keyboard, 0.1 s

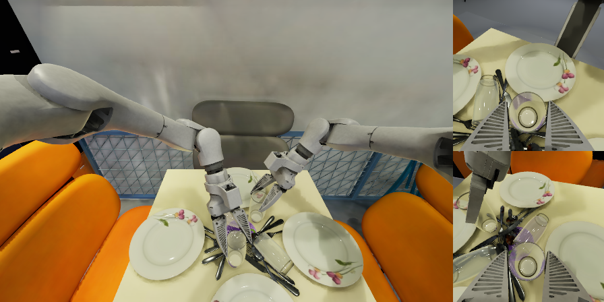R 122 565 464, -55 82 -14, -25 0 97, 74. L 34 565 291, 28 82 -51, -87 0 -49, 75. Base. Camera 692, 0 58 81, 100 0 0

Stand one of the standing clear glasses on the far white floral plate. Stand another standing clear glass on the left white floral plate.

R> r12 s1 x6 L> r14 x7
